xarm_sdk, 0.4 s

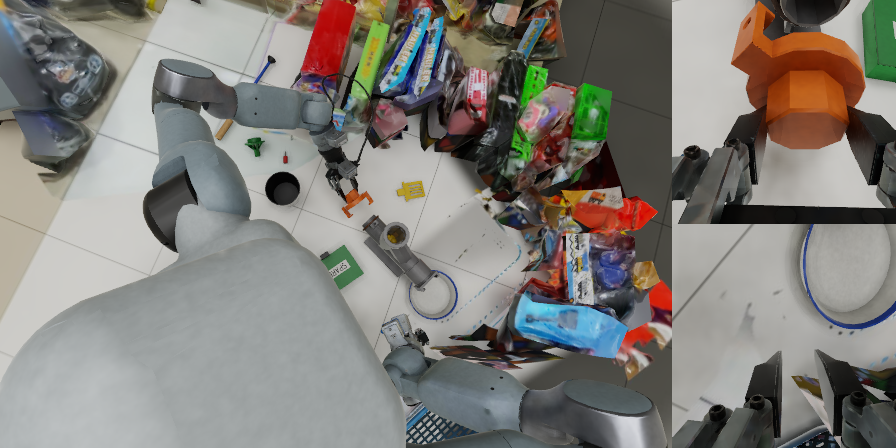R 231 -212 139, 32 -3 -95, 94 -8 32, 23. L 288 238 107, 0 -72 -69, -97 -16 17, 46. Camera 109 29 1191, 8 14 -99, 86 -51 0
right.set_servo_cartesian([230.8, -212.1, 138.9, 161.5, 0.0, 85.0])
right.set_gripper_position(190)
left.set_servo_cartesian([288.5, 238.4, 107.3, 166.5, -44.4, -71.3])
left.set_gripper_position(386)

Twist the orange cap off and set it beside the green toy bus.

right.set_servo_cartesian([230.8, -211.8, 138.8, 161.5, 0.0, 85.0])
right.set_gripper_position(196)
left.set_servo_cartesian([301.8, 259.8, 107.6, 176.3, -30.9, -85.5])
left.set_gripper_position(4)
